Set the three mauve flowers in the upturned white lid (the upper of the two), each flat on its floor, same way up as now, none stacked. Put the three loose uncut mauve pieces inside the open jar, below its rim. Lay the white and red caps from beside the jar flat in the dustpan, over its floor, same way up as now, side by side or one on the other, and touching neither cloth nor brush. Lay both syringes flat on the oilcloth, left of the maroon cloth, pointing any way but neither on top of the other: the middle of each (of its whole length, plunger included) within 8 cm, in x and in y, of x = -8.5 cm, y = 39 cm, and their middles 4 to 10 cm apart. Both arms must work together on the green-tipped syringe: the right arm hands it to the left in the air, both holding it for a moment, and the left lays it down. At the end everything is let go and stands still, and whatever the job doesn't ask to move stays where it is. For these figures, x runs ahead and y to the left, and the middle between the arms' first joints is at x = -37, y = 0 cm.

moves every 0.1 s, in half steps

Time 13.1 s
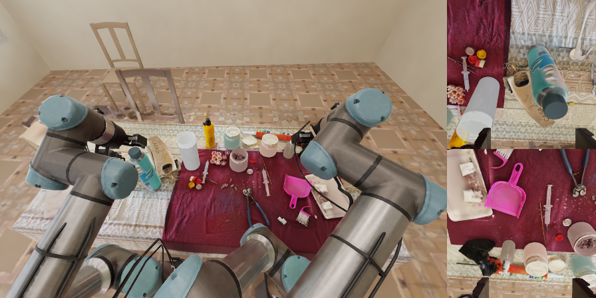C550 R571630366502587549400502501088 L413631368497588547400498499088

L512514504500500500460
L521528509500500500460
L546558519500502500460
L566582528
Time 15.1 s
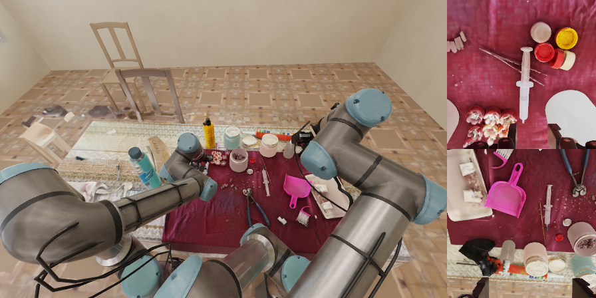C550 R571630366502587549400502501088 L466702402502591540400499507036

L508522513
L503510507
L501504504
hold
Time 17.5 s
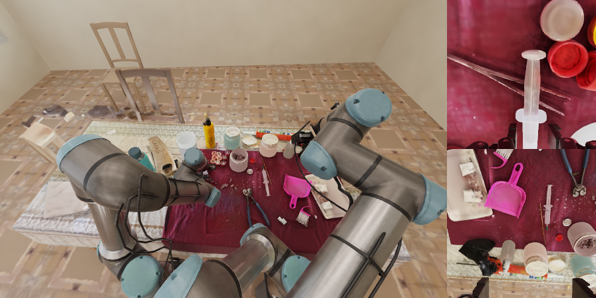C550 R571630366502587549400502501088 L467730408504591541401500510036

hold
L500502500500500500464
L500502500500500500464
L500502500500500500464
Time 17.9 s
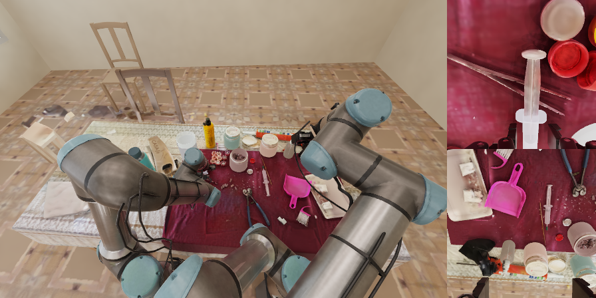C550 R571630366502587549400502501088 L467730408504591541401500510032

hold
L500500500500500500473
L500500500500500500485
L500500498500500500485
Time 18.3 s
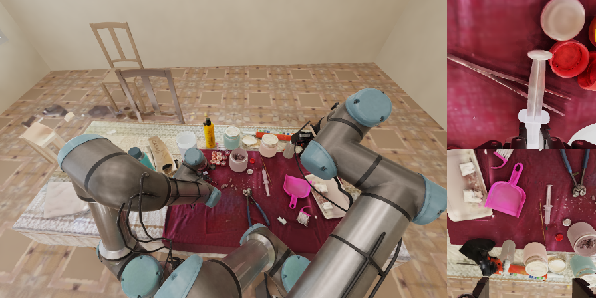C550 R571630366502587549400502501088 L467730408504591541401500510016

L500500498500500500485
L500482500
L500464500
L495444491
L492428485
L471424455500510500490
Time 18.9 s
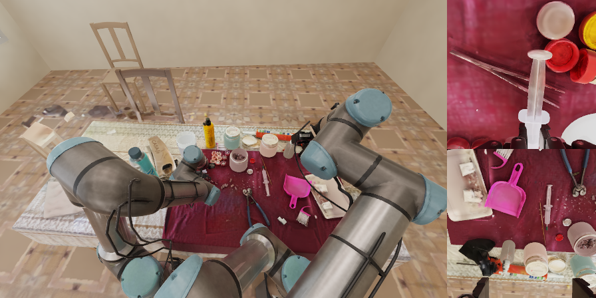C550 R571630366502587549400502501088 L467724407504591540401500510016

L453426426500520500490
L422438389500540500490
L398446361500556500490
L379460342500574500490
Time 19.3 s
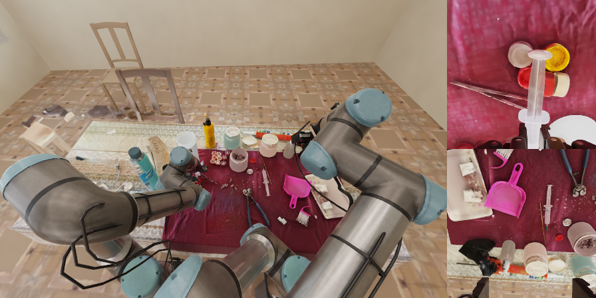C550 R571630366502587549400502501088 L459716395510591539403500524016

L366470330500586500490
L357480326500596500490
L353486326502604498490
R495516505500500500460 L346494329502610498490
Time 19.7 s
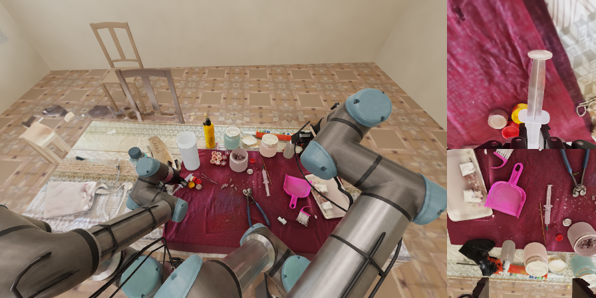C550 R571630366502587549400502501088 L442713375523592532419500559016

R492532513500500500460 L342500332502612498490
R482568526494500501460 L337506335502612498490
R472600538490500500490 L329512336502612498490
R462636553480498501467 L320522339501608496490
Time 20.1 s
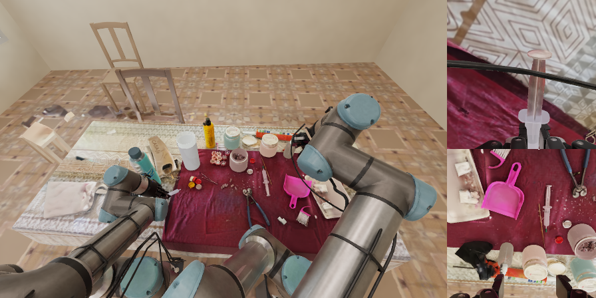C550 R569637369502588547400501501053 L424714358534592520450500587016

R451664565474498500483 L312528341501606496490
R442684572465498501494 L322540355501594496490
R437696577462496500494 L332552369501584494490
R433702579460496500500 L365564394501566494490
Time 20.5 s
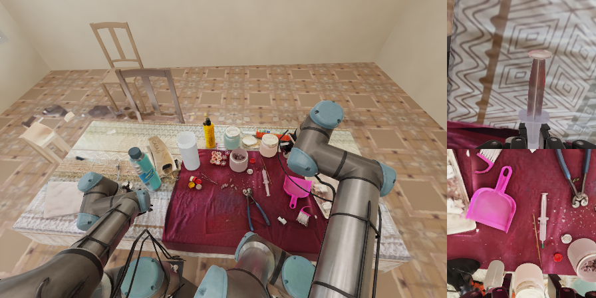C550 R563657378501594535400501500042 L405719343539592506483500599016

R433706581457496502500 L401572422501548494490
R433706579460496500500 L439566452501530496490
R433706579460498500500 L468560473500516498490
R441694570467498501500 L484546487500508500490
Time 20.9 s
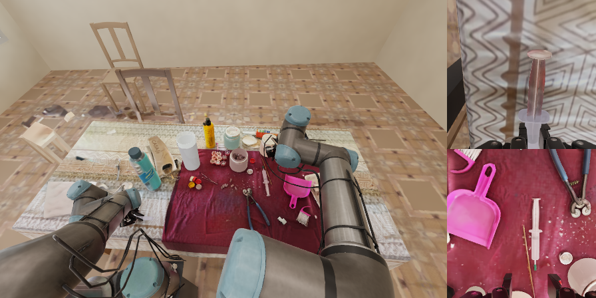C550 R556682387500598518400500498042 L396726336541591500499500600016

R448680563474498500500 L493538493
R462644547482498499500 L497526495
R475616533490498500500 L498516498
R485578520494500499500 L498508498500502500523
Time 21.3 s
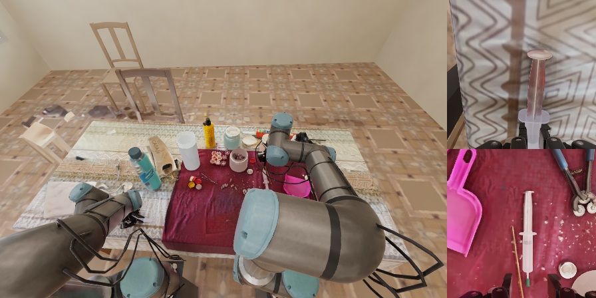C550 R551700394500600510400500498042 L395730335541591500500500600016

R491550509 L498504498502502500523
R495528503 L500502500502502500523
R498514502 L500500500500500500523
R500506500 L500500500500500500521
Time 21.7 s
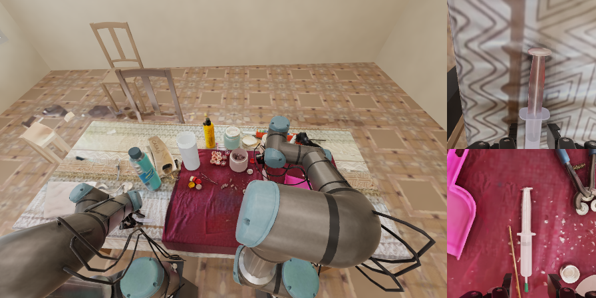C550 R550705394500600509400500498042 L395730335541591500501500600036

hold
hold
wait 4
R501514496 L500480502
R501530494 L500462502
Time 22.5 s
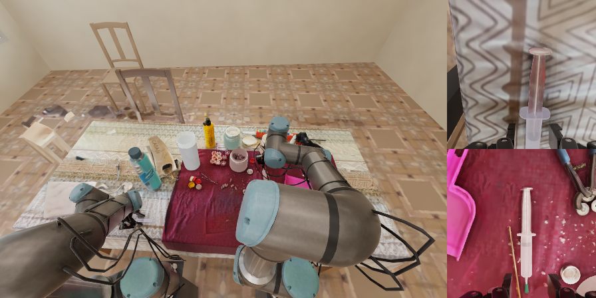C550 R550706394500600509400500498042 L395730335541591500501500600038

R500560486 L506438503500500500508
R501588478 L511418506500500500508
R502604476 L540402514500500500508
R502612474 L565392524500500500508
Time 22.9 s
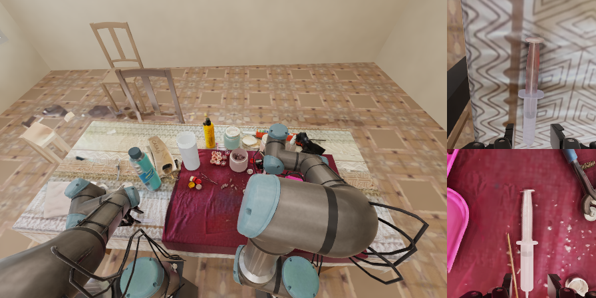C550 R550713393500600509400500498042 L396723335541591500501500600042

R501600482 L605384539
R500588488 L636378549
R501570494 L661380559
R500556498 L676382564
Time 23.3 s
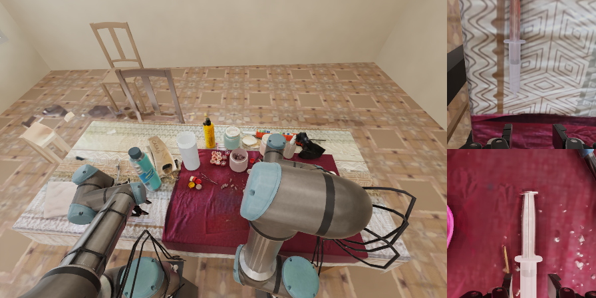C550 R550726390500600509400500498042 L411707341541591500500500600046

R500542500 L688386567500500498500
R500532502 L694390568
R500520502 L698392569
R500512502 L700394569
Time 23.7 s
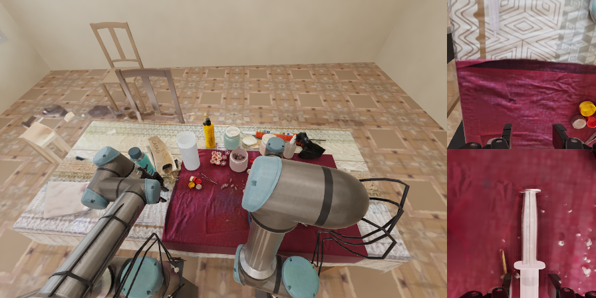C550 R550730391500600509400500498042 L434694350541591500500500600046

R500508502 L702396570
L701398572501500496500
R500502500500500500460 L688408565
R500500500500500500460 L673416561
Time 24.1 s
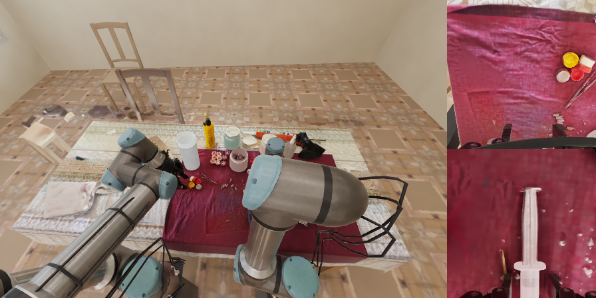C550 R550731391500600509400500498042 L454683358542591500500500600046

R500500500500500500460 L640432548
L611446539
R500500500500500500471 L575464526
R500500500500500500481 L546480515
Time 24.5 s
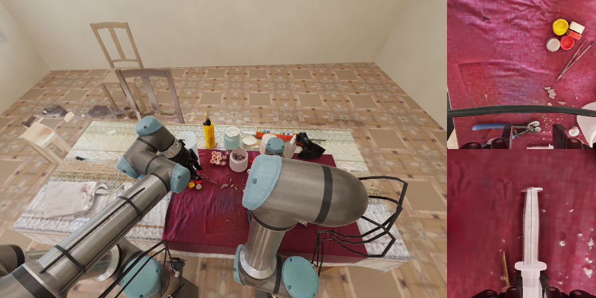C550 R550731391500600509400500498019 L471674364542591500500500600046

R500500500500500500481 L527490508
R500500500500500500481 L514496504
L508498503
L504500503
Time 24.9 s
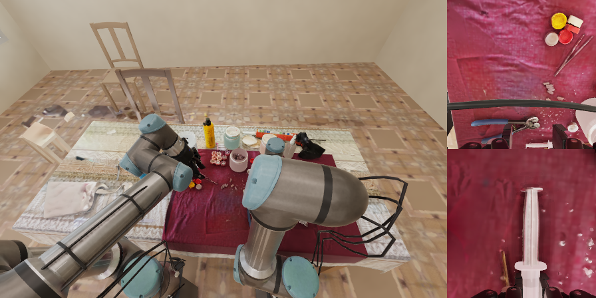C550 R550731391500600509400500498019 L473674364543591500500500600046

hold
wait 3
R500482500
R500464500
R496438497500492500490
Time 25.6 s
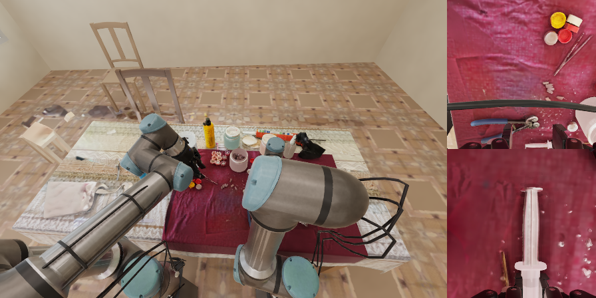C550 R550729390500600508400500498019 L474674365543590500500500600046

R492414499500484500490
R469398489500466500490
R451388478500450500490
R423388464502428500490
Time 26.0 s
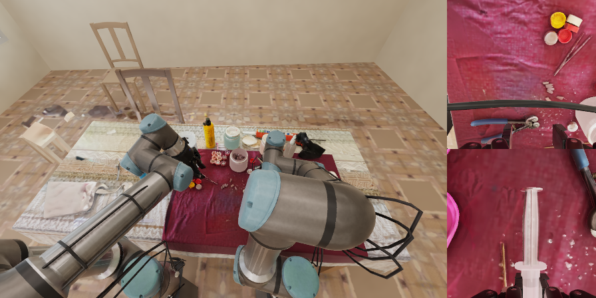C550 R547718389499600508401500486019 L474674365543590500500500600046

R400392452502410500490
R387404444502396500490
R378414439502388500490
R375424434500384500490
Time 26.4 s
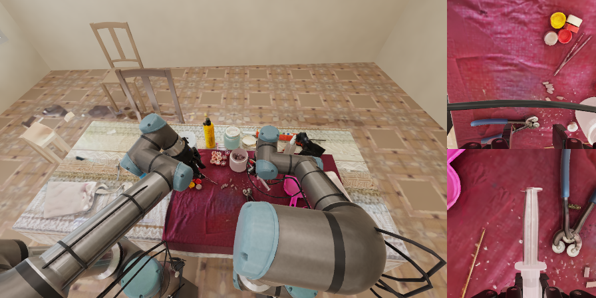C550 R534707383496600507415500448019 L474674365543590500500500600046

R373432432500382500490
R369438429500382500490
R366442427502382500490
R356448425502384500490
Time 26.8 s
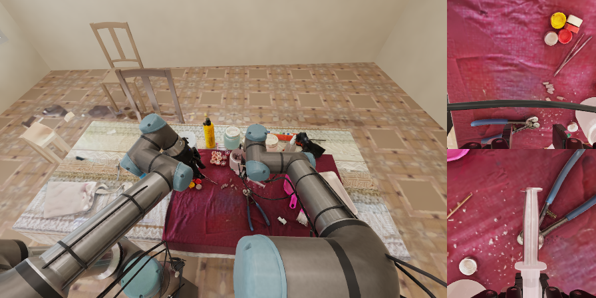C550 R518699374493600504450500413019 L473674365543591500500500600046

R346450422502386500490
R346460434502404500490
R350470447500422500490
R372480466500448500490
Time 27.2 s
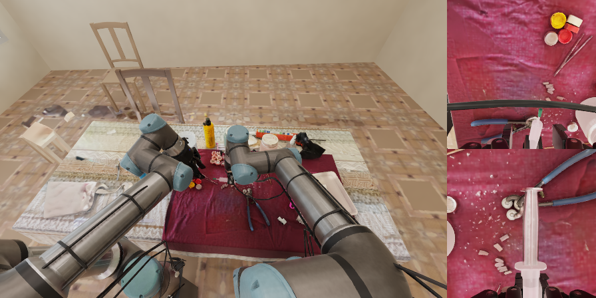C550 R500695366491600501489500401019 L473674365543591500500500600046

R394488480500470500490
R427494491500484500490
R454496495500492500490
R476496498
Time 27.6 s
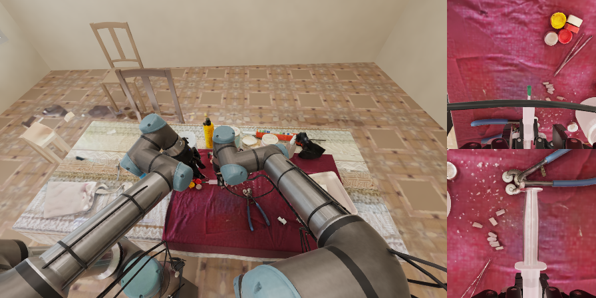C550 R490694364491600500499500400019 L473674365543591500500500600046

R488498500
R494498501
R498498502
hold
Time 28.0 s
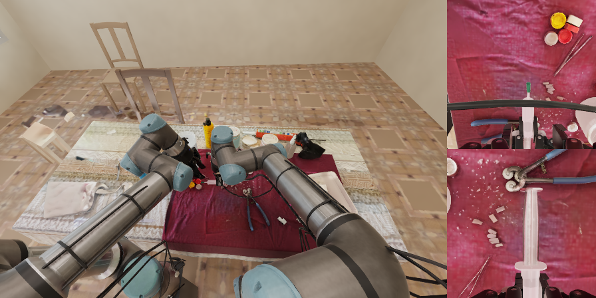C550 R489694364491600500500500400019 L473674365543591500500500600046

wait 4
L506516501
L510534500
L518566501
L524594502
L528600500
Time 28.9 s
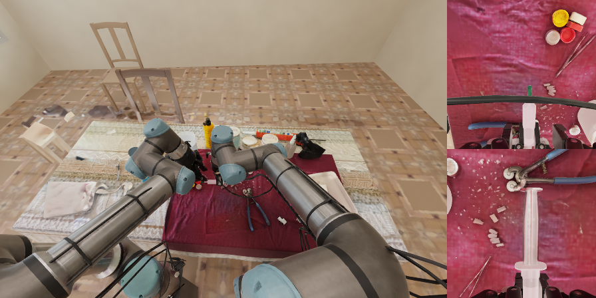C550 R489693365491600500500500400019 L475680365543590500500500600046

L530598501
L527582498
L524566500
L518550499
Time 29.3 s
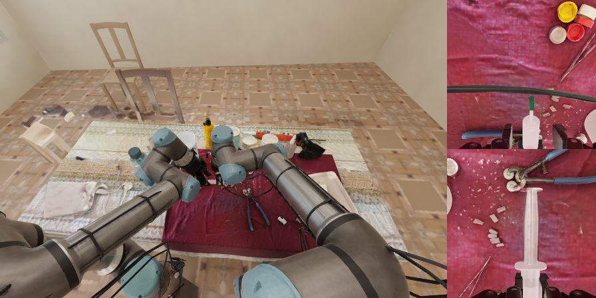C550 R489693365491600500500500400019 L478689365543590500500500600046

L514538498
L510524500
L506516499
L504508501
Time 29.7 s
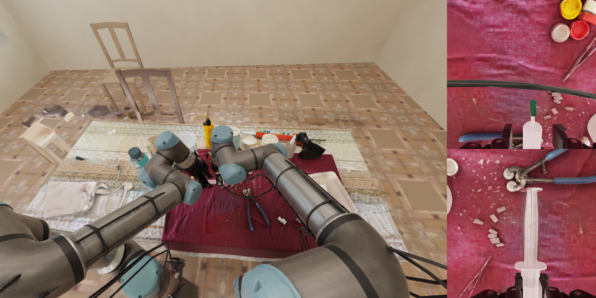C550 R489693365491600500500500400019 L480694365543590500500500600046

L502506500
L500504500500500502460
L500502500500500502460
L500502500500500502460
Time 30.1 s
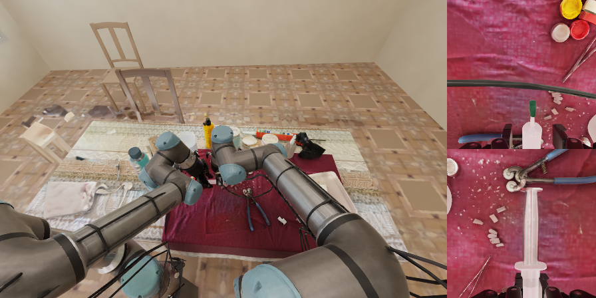C550 R489693365491600500500500400019 L480694365542591500500500600046

hold
L500500500500500500464
L500498500500500500479
L500498500500500500481
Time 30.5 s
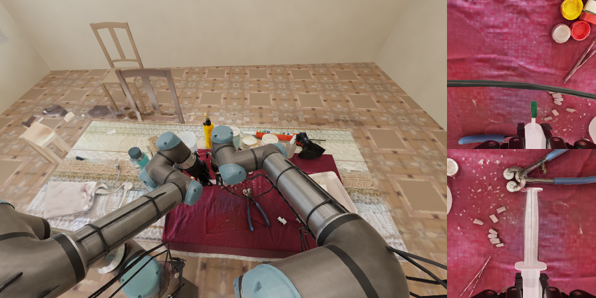C550 R489693365491600500500500400019 L480694365542591500500500600019

L500498500500500500481
L500498500500500498481
hold
hold
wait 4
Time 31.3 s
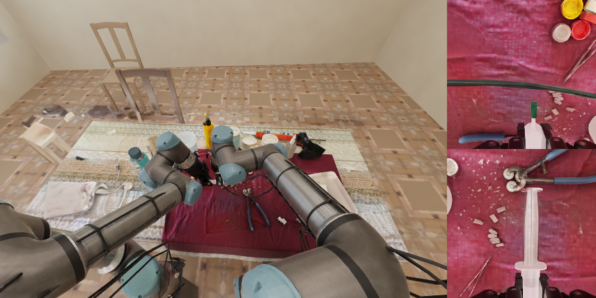C550 R489693365491600500500500400019 L480694365543590500500500600019

hold
hold
R500500500500502500527
R500500500500502500527
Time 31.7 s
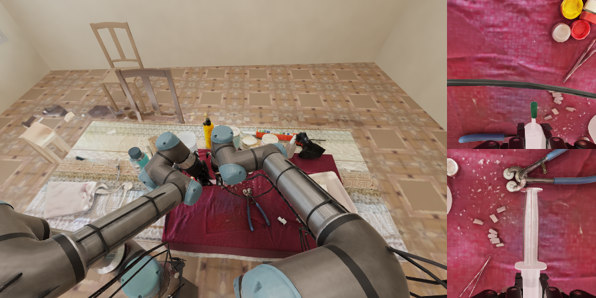C550 R489693365491600500500500400019 L480694365543590500500500600019

R500500500500502500527
R500500500500502500527
R500482500500500500522
R502464500500498500505
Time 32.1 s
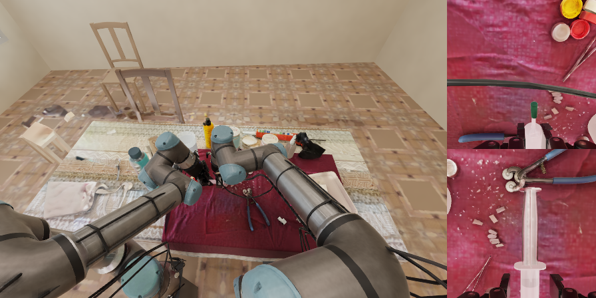C550 R489693364491600500499500400046 L480694365543590500500500600019

R506444503
R509430505
R529440525500504500500 L484506496
R546452544500510498500 L469512489
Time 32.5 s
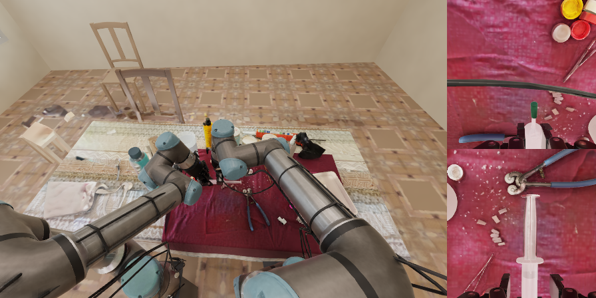C550 R491686365491600500499500400046 L480694365543590500500500600019

R579480579501522496500 L434522480
R605502607499534494500 L402532469
R628528631499548492500 L362542461
R643544648497558491500 L333550454
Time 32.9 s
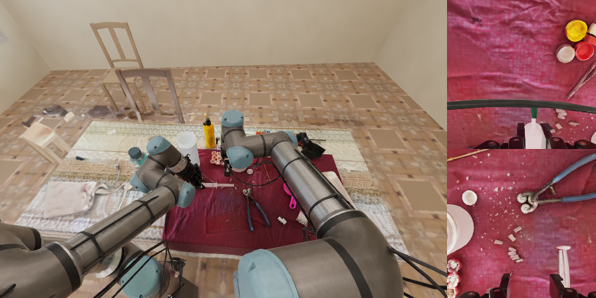C550 R500685374493600500489500401046 L472697362542591500500500600019

R648560654498564490500 L309554452
R652572657498566490500 L297554452
R636580640497556491500 L289554453
R623584624497548491500 L286552457
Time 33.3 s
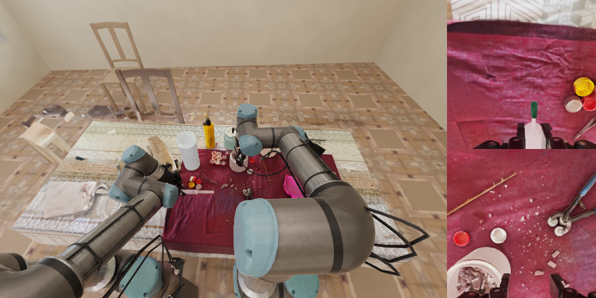C550 R517692393497600500464499407046 L449703357542591500500500600019

R589580591499534494500 L283552461
R561576562499524496500 L283552464
R537554538500514498500 L282552470
R521536521500508500500 L281550476
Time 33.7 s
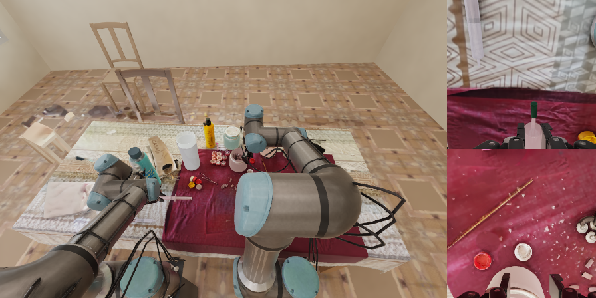C550 R527702403500600500451500413046 L419710353542591500500500600019

R510520512 L282554483
R505512505 L286558485
R504506503 L311564491
R502504502 L335568493
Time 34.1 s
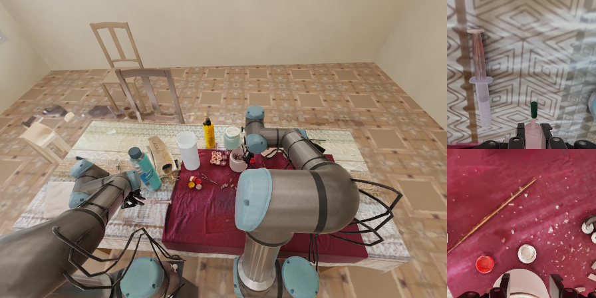C550 R528704404500600500450500414046 L394717352543590499500500600019

L379572496
L417574497
L452566499
L474558500
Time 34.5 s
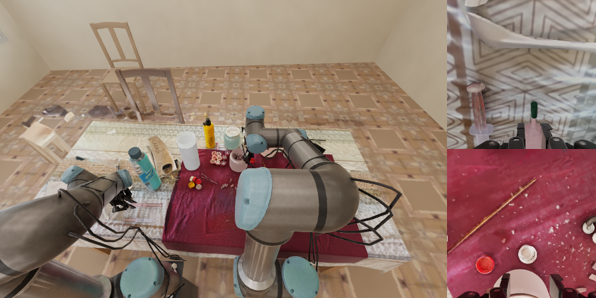C550 R528705404499600500449499414046 L383725351543590499500500600019

L486546500
L494536499
L496526497
L498516498
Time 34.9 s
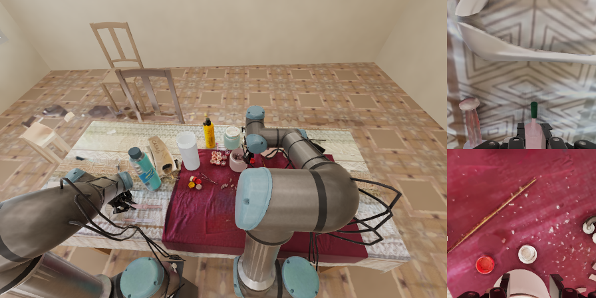C550 R528705404499600500450499414046 L381730352543590500500500600019

L498510498500500500519
L498506498500502500519
L500504498500502500519
L500502498500502500519
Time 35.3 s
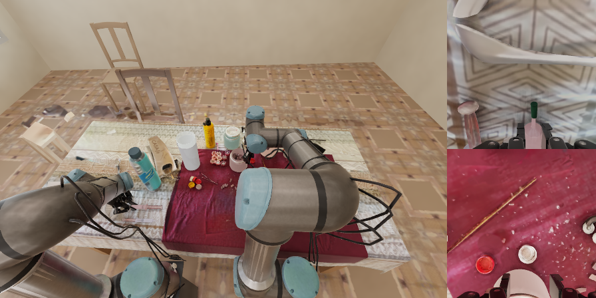C550 R528705404499600500450499414046 L381731351543590499501500600028

L500500498500500500518
hold
hold
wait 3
R505516497 L500480500
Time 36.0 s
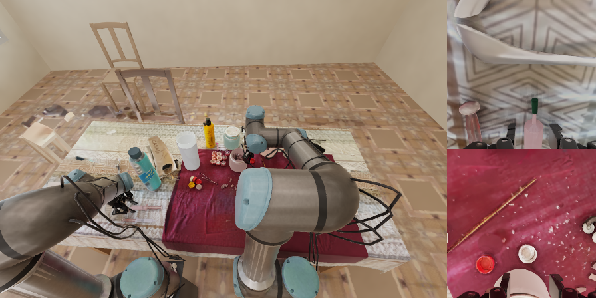C550 R528704404499600500450500414046 L381731351543590499501500600038

R509532495 L500462500
R513564492 L505426497
R518596487 L507392497502500502500
R514612488 L522354487500500510500
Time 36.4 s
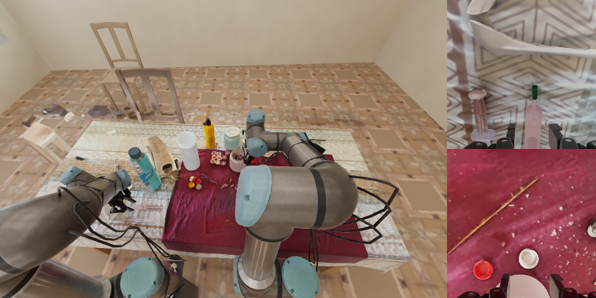C550 R529709404499600500450500414046 L382725351543590499500500600038

R507620491 L538324478501500520500
R503610494 L555304470501500531500
R499598496 L568292464500500536500
R499578496 L572302465501500535500
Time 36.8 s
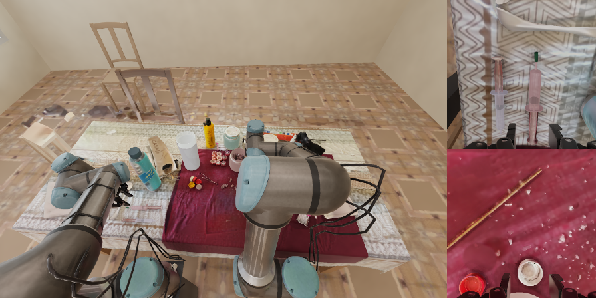C550 R530723403499600500450500414046 L387701348532595500500500600038

R499564496 L574316465501500533500
R499548496 L563350471501500522500
R501538496 L552380478502500514500
R500526498 L537420485501500508500
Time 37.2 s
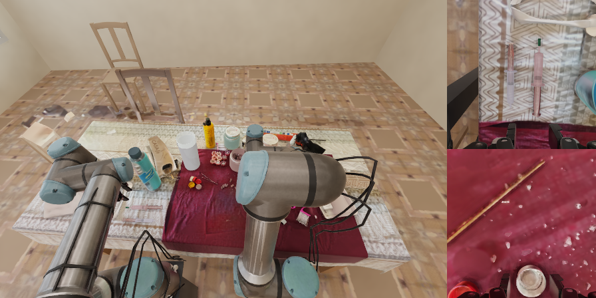C550 R530729403499600500450500414046 L395681344522598500500500600038

R500518498 L522452491
R500512498 L513474496
R500508498 L506488499
R500506498500500500460 L504494501
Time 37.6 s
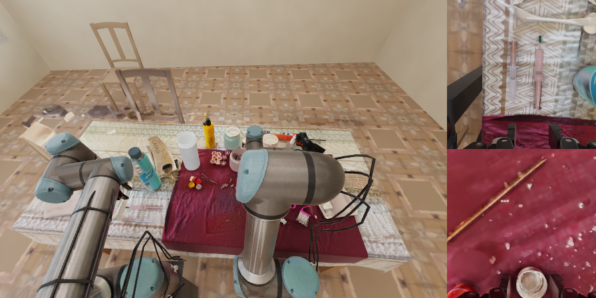C550 R530730403499600500450500414046 L397677343521598500500500600038

R500506498500502500460 L502496500
R500504498500502500460
hold
R500500498500500500467
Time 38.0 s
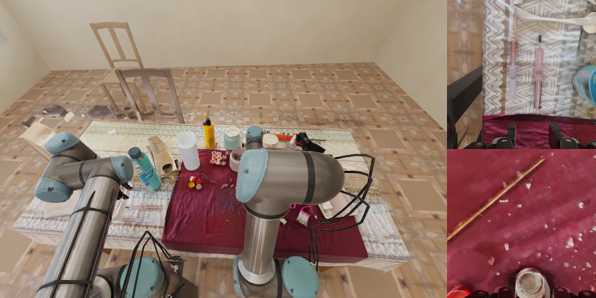C550 R530731403500600500449500414032 L397677343521598500500500600038

R500500498500500500468
R500500498500500500468
R500484498500500500468
R500466498
R507446495
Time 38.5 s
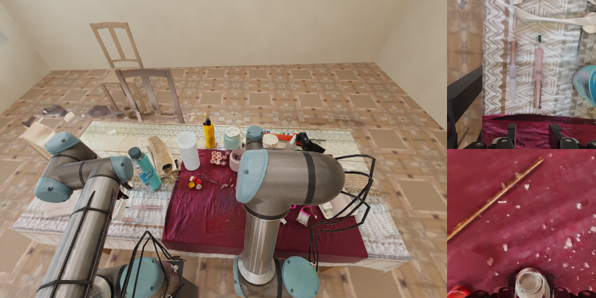C550 R530730402499600500449500414032 L397677343521598500500500600038

R515428496
R541420484500496500490
R567418474
R602424457500492500490
